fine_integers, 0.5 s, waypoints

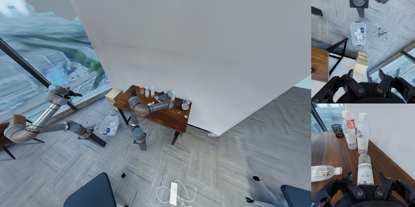R 584 -664 79, 47 44 -76, 69 -73 0, 88. L 370 469 261, 48 0 -88, -2 100 -1, 87. Camera -422 -669 1125, 65 5 -76, 7 -100 0
58350,-66391,7920,-25399,-10111,-9271,8760,37012,46948,26146,-253,26384,-95,8721

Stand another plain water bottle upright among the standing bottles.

58593,-66338,2762,-25204,-10420,-9200,8720,37013,46947,26147,-253,26384,-95,8736
